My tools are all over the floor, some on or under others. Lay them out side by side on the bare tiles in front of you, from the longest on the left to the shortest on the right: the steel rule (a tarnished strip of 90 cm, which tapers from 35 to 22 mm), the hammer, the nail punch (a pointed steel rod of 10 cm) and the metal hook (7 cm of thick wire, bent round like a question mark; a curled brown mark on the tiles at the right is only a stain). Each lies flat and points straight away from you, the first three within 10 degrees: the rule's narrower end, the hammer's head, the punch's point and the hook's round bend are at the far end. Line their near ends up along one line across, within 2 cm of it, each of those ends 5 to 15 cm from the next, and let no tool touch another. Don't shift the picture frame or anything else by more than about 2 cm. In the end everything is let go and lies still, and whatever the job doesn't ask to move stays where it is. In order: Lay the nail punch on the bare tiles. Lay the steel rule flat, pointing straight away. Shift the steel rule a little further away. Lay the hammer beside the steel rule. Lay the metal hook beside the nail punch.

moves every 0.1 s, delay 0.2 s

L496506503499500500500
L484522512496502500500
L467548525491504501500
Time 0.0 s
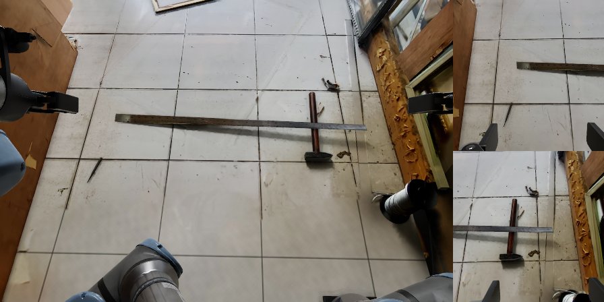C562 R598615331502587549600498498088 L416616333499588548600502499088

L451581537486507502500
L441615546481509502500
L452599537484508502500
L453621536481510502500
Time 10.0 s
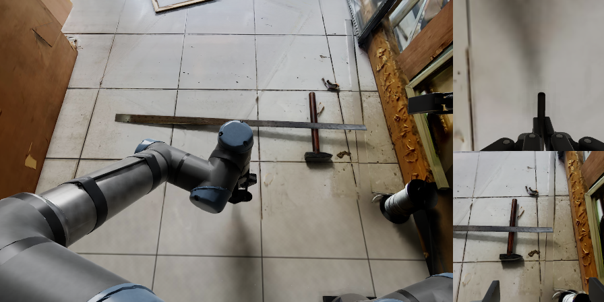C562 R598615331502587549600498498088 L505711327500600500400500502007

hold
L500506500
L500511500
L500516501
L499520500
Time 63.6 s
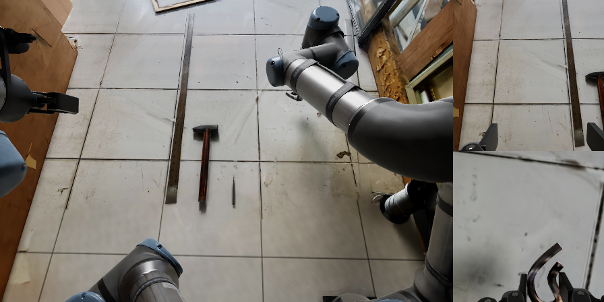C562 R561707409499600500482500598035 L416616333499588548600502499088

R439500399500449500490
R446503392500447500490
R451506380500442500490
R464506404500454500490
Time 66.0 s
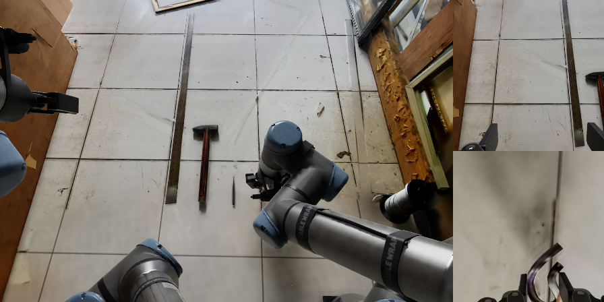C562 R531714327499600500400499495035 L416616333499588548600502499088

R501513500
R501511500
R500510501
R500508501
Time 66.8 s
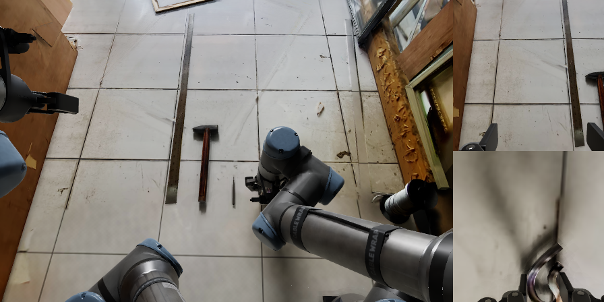C562 R531719327499600500400499495035 L416616333499588548600502499088

R501502500500500500540
R500497501500500500540
R500492501500500500533
R500486501500500500517
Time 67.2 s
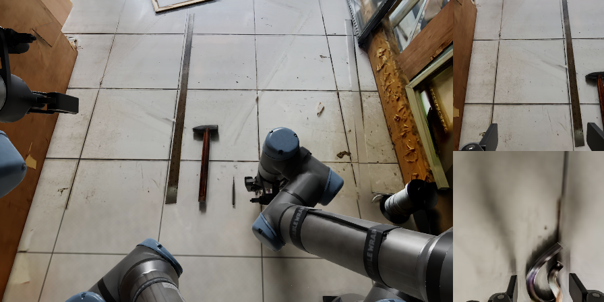C562 R531720327500600500400500495063 L416616333499588548600502499088

R500480501500501500513
R500477501500501500511
R500476501
R500481501
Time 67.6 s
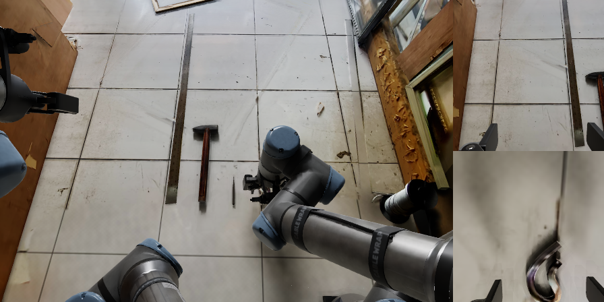C562 R531717327500600500400500494086 L416616333499588548600502499088

R500487501
R500492501
R500496501
R500497501
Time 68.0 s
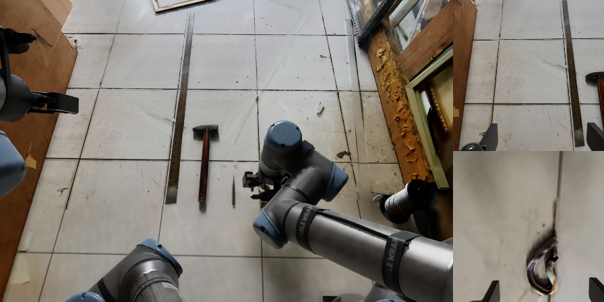C562 R531713327500600500400500495088 L416616333499588548600502499088

R500498501
hold
hold
hold
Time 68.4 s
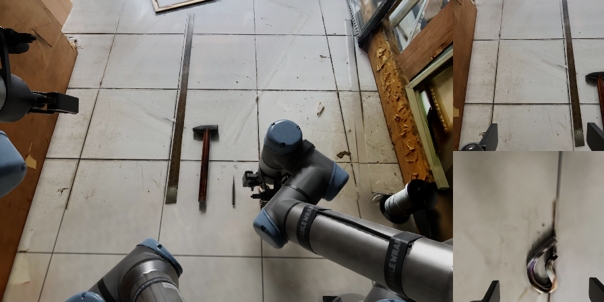C562 R531712327500600500400500495088 L416616333499588548600502499088

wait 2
R501497502500501500500
R504488508502506501500
R509474517504514502500
R517456527506524504500
R527436535509534505500
R539418541511543507500
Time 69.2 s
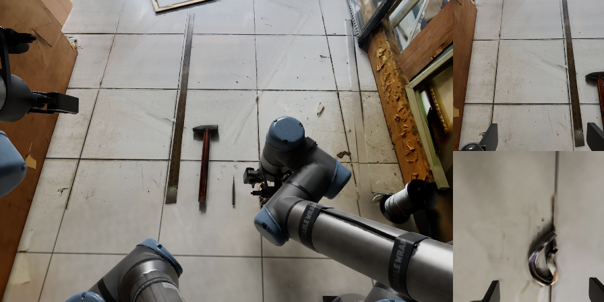C562 R532709329499600501400499500088 L416616333499588548600502499088

R552401543512550509500
R565387541514557511500
R554409530511545509500
R563402523512548511500
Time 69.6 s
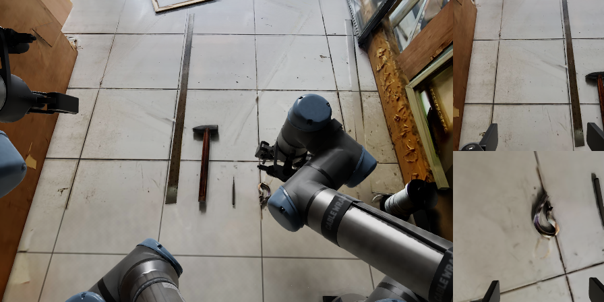C562 R540691338496599510406492533088 L416616333499588548600502499088

R573395515512551512500
R560416509510541510500
R571407502511545512500
R578402492512548513500
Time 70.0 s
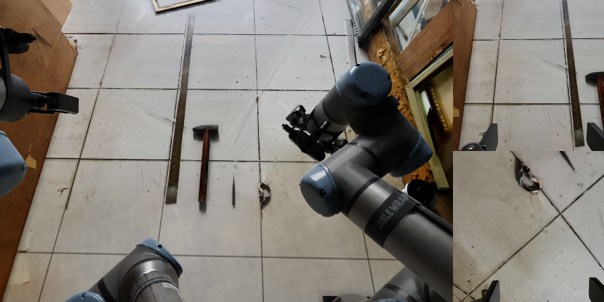C562 R555667345494597523428480566088 L416616333499588548600502499088

R563422491510538511500
R570417482511541512500
R572417474511542513500
R574417466512543514500
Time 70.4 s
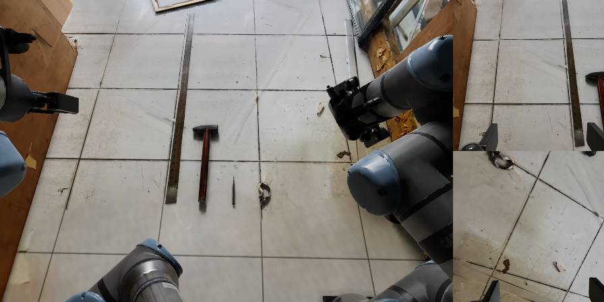C562 R572645345495594534459467585088 L416616333499588548600502499088

R571421462512541513500
R561434463510535512500
R545451469508526509500
R529469479505517506500
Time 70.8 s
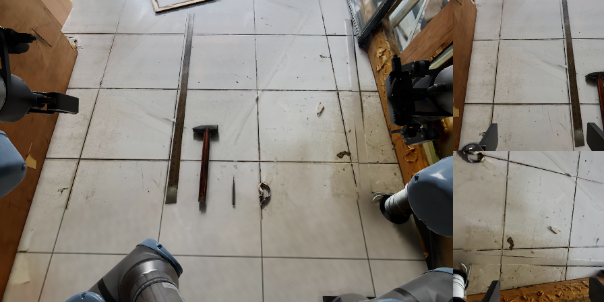C562 R589625338499590544494456590088 L416616333499588548600502499088

R517482487503509503500
R509491493501505501500
R504496497
R502498499
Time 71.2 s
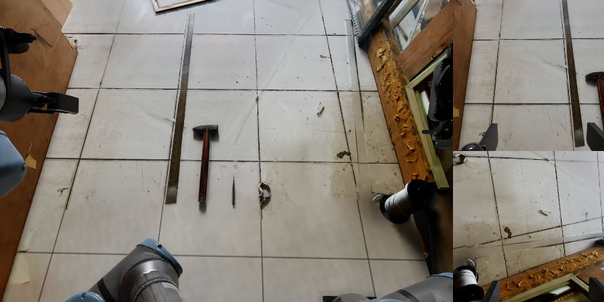C562 R598616332501587549512452587088 L416616333499588548600502499088

hold
hold
hold
hold
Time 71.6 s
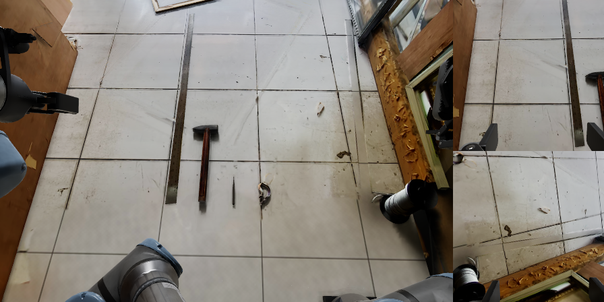C562 R599615331502587549514451586088 L416616333499588548600502499088

hold
hold
hold
hold
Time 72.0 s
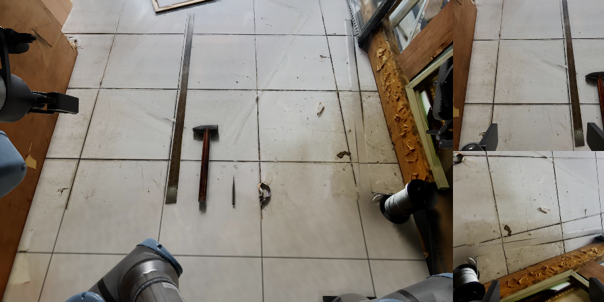C562 R599615331502587549514452586088 L416616333499588548600502499088

hold
hold
hold
hold
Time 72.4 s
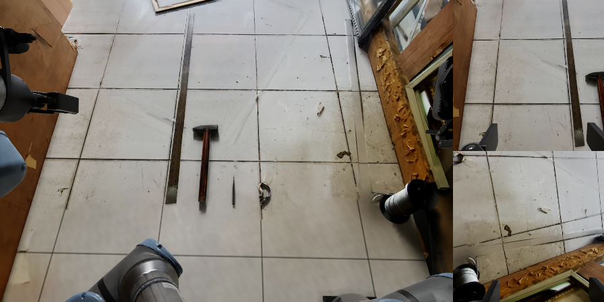C562 R599615331502587549514452586088 L416616333499588548600502499088

hold
hold
hold
hold
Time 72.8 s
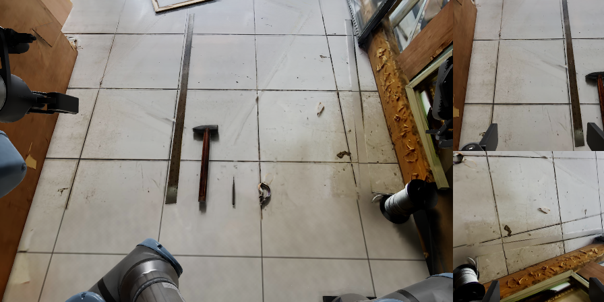C562 R598615331502587549514452586088 L416616333499588548600502499088

done
